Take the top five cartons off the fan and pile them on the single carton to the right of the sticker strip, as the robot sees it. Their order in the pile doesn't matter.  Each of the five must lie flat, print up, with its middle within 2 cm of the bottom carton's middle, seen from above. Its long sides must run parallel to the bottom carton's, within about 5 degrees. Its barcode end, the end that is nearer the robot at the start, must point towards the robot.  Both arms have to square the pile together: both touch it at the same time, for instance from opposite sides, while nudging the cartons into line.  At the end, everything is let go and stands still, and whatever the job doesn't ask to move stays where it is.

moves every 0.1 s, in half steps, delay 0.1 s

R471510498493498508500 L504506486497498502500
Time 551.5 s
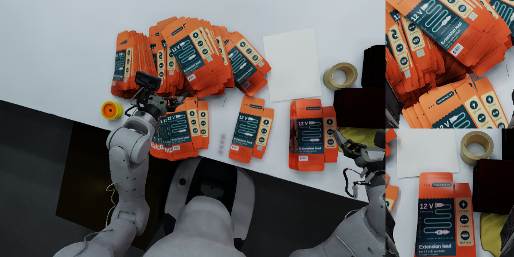C600 R596655248497556583600503502121e564648133 L455650286528557577594499466121e418645167

R442522496489496518500 L508512473492498502500
R440518499491494517500 L509512472492498502500
R440518499489494518500 L507512471492498502500
R435522498488494520500e505498497 L509512467490498503500
R441518501491496517500e514496492 L509510472492498502500
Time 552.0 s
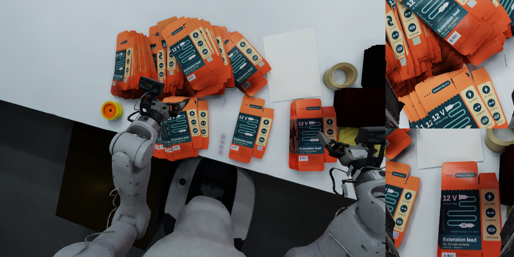C600 R583659247486562577598517504121e562648134 L455653280525563574595499469121e419645164

R444522495488496516500 L509510472492498502500
R435524495488494519500 L509514467490498503500
R441520497489494518500 L509512472492498502500
R440520499489494518500e520494495 L509512472492498502500
R435522498488494520500e528492493 L509512467490498503500
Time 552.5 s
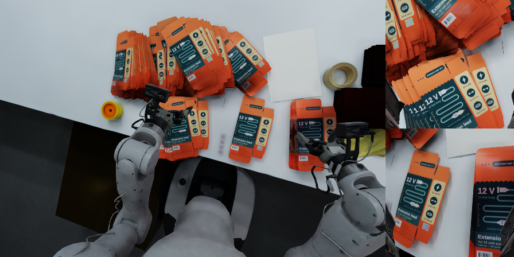C600 R568664246473566570594534505121e562648134 L457656273521569569596500471121e420645161

R446524494487494514500 L509510472492498502500
R444526495488496516500 L509510472492498502500
R441522497489496518500e513496502 L508512470492498502500
R442520496489494518500e523494501 L509510472494498501500
R473514497492496507500 L506506483
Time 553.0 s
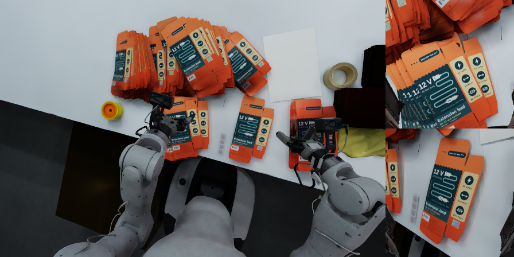C600 R553669245459567562587549505121e565648134 L459659266518574564596500473121e422645158

R478510501494498506500 L506506485496500500500e495500498
R475508500495498507500e521494500 L504506486494498501500e495500498
R471510498496498509500e527492499 L504504486
R482512496496496505500 L504502491
R483510498496498505500 L502502492498500501500
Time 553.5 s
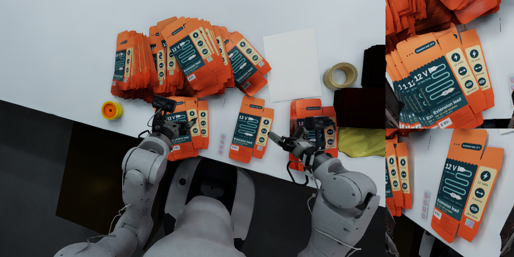C600 R546671245453567558583555504121e569646134 L460661263517577562597500474121e421644157

R486506499496498505500 L502504492
R484504500e522492502 L502502492498500501500
R485504502498500504500e527490499 L502502492
R489506497497498502500 L502502492498498501500
R493504499 L503502494
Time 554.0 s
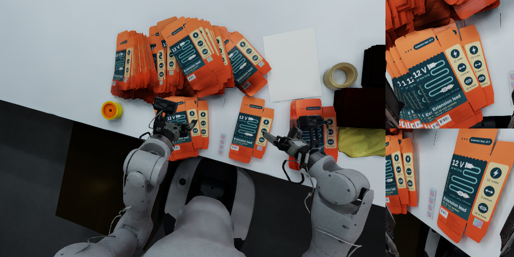C600 R542673244450566555581558504121e572645134 L460662261515578561597500475121e421644156

L503500498
hold
hold
hold
R474516503496496509460
R447530504491490517460
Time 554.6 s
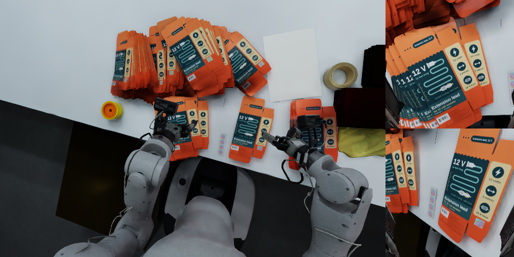C600 R541674245448566554580560504115e572645135 L460662260515578560597501475121e422644155

R446532505491490517463
R447530507493490516460
R439534507491490517460e497502527
R446530505493492516470e502500524
R449532503493492513472
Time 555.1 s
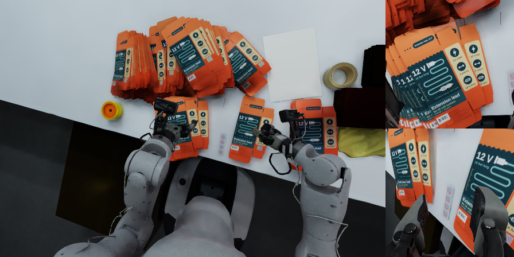C600 R527681246435561544570571505044e569647141 L460662260515578561597500475121e422644155

R443536505492492514481
R444530506493492513489
R445528508493492513500
R440532508492492514500
R439532507493492513500
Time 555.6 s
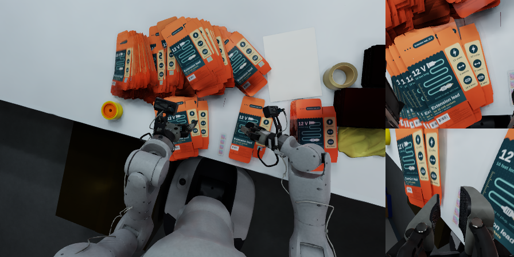C600 R514690246425556536562579505021e565648147 L460662260515578561597500475121e422644155

R439530507493492513500
R435532507493494513500
R439530507493494513500
R439532507495494512500
R445534508498496508500
